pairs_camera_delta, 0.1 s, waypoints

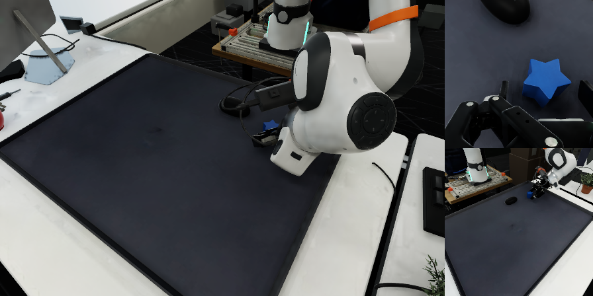R 129 -38 646, -19 -4 98, 94 -30 17, 78. Camera 488, -6 -66 -75

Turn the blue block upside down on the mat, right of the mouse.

position x=-1 y=-4 z=-2 rotation rx=-0.6 ry=-0.9 rz=-0.6 grip=-1
